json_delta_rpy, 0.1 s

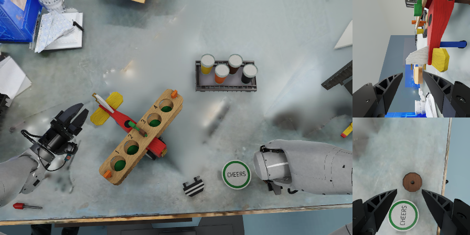R 261 -299 71, 4 -22 -97, -99 -13 -2, 59. L 478 291 161, 77 -63 -1, -1 0 -100, 58. Camera 120 6 1026, 34 -2 -94, -5 -100 0

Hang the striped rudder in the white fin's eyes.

{"right": {"position": {"x": -2.1, "y": -2.8, "z": -0.4}, "rotation": {"roll": -0.4, "pitch": 0.6, "yaw": -0.2}, "grip": 0.67}, "left": {"grip": 0.66}}
